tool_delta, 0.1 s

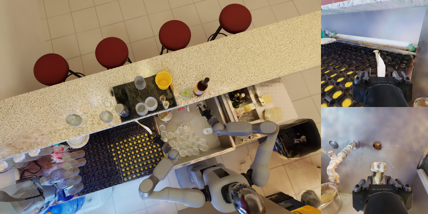R 368 1555 296, -36 50 79, 91 0 42, 34. L -101 1541 53, -70 30 65, 68 0 73, 49. Camera 1949, 0 98 18, 100 0 0

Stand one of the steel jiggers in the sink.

R491499513498500501466 L505499489500499500501
